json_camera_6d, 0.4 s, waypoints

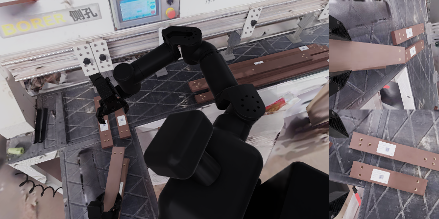R -225 34 1002, -8 44 89, 85 -44 29, 95. L -223 360 906, 3 -35 94, 100 3 -2, 56. Camera 1032, 0 -55 -84
{"right": {"position": [-0.225, 0.034, 1.002], "rotation": [-0.519, -0.783, 0.342, 0.852, -0.438, 0.288], "gripper": 0.095}, "left": {"position": [-0.223, 0.360, 0.906], "rotation": [0.018, -0.936, -0.352, 1.000, 0.026, -0.018], "gripper": 0.056}}

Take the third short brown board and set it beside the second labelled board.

{"right": {"position": [-0.225, 0.034, 1.002], "rotation": [-0.518, -0.784, 0.343, 0.852, -0.438, 0.288], "gripper": 0.096}, "left": {"position": [-0.212, 0.202, 0.978], "rotation": [-0.174, -0.907, -0.383, 0.953, -0.253, 0.166], "gripper": 0.037}}
